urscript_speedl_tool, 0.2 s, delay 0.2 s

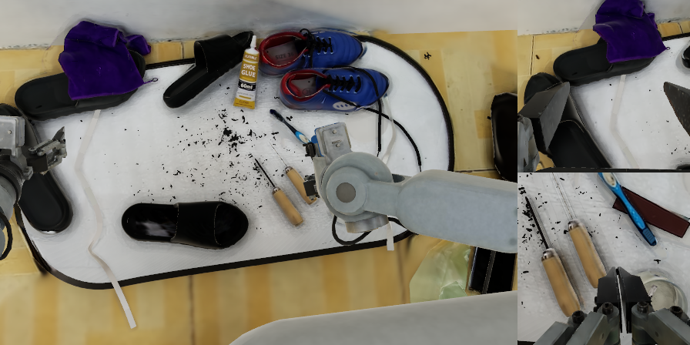R 113 1128 272, -6 96 26, 97 -1 26, 3. L -353 983 322, 3 71 70, 100 1 -5, 77. Camera 1203, 0 97 25, 100 0 0

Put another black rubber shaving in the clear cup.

speedl(in_tool([-0.057, 0.030, 0.095, 0.04, -0.01, -0.06]), a=5) # right
rq_move(255) # right
speedl(in_tool([0.000, 0.000, 0.000, 0.00, 0.00, 0.00]), a=5) # left
rq_move(59) # left
